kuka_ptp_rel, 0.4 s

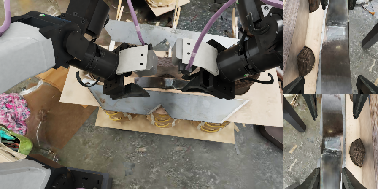R joints 17 86 64 -57 -38 -71, 247 -46 162, -3 63 -77, 100 4 -1, 24. L joints -14 82 53 -43 42 65, 250 49 138, 5 -71 -70, -100 -7 0, 57. Camera 50 -5 559, 37 13 -92, 15 -99 -8

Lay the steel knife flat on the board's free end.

R: GRIP(0.0)
L: PTP_REL {A1 0.25, A2 0.01, A3 0.09, A4 -0.30, A5 0.16, A6 0.35}
L: GRIP(56.2)
